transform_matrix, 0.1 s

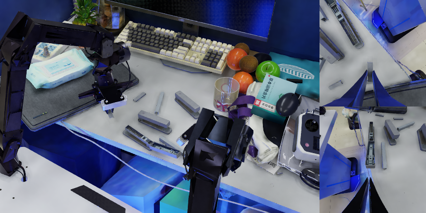R 266 -133 43, 9 76 -64, 99 -13 -1, 0. L 308 171 52, -15 -20 -97, -81 59 0, 11. Camera -461 -510 1024, 61 39 -69, 54 -84 0
right matrix: 0.090 0.992 0.088 0.266 0.637 -0.125 0.760 -0.133 0.765 -0.013 -0.644 0.043; gripper: 0.000
left matrix: -0.568 -0.810 -0.147 0.308 -0.786 0.587 -0.196 0.171 0.245 0.005 -0.970 0.052; gripper: 0.011

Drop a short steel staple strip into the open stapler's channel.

right matrix: 0.092 0.992 0.088 0.266 0.639 -0.126 0.759 -0.133 0.764 -0.013 -0.645 0.043
left matrix: -0.539 -0.827 -0.157 0.307 -0.804 0.562 -0.197 0.162 0.251 0.020 -0.968 0.060; gripper: 0.007
